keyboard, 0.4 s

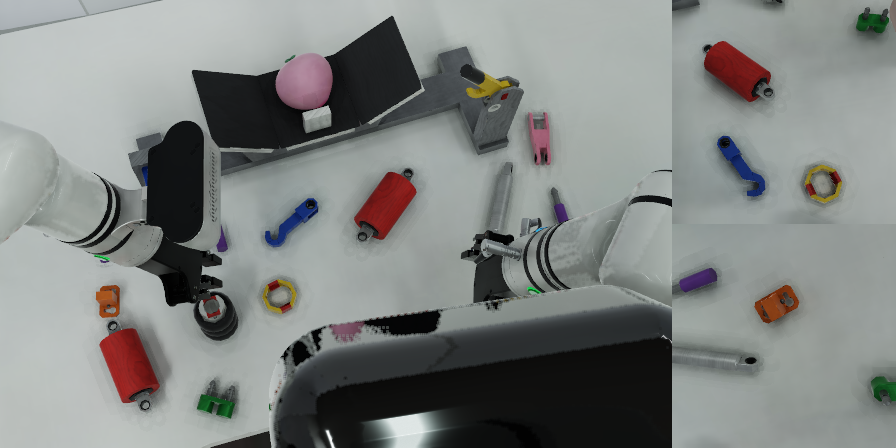R 138 822 261, -23 95 20, -16 17 -97, 52. L -127 801 268, 33 94 8, 6 6 -100, 17. Camera 922, 0 93 37, 100 0 0

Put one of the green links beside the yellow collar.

R> a1 f13 s20 k5 q1 l3 L> x1
